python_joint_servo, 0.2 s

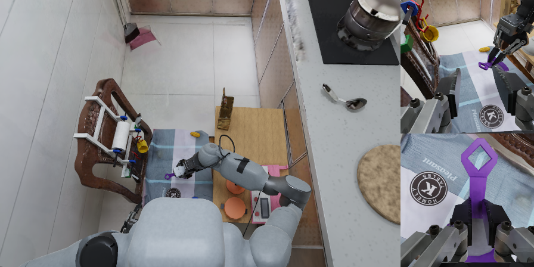R joints -16 60 -46 95 -4 -19 -54, 355 102 174, -4 54 -84, 86 45 25, 14. L joints 138 -20 -2 -136 -2 -30 -59, 181 195 329, 91 -19 -37, -20 -98 0, 34. Camera 28 -34 1420, 41 2 -91, 5 -100 1
right.servo_j([-0.286, 1.042, -0.802, 1.659, -0.075, -0.334, -0.943])
right.gripper.move(0.014)
left.servo_j([2.402, -0.353, -0.032, -2.366, -0.033, -0.516, -1.024])
left.gripper.move(0.034)

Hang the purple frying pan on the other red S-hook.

right.servo_j([-0.362, 1.032, -0.729, 1.703, -0.004, -0.404, -0.852])
right.gripper.move(0.000)
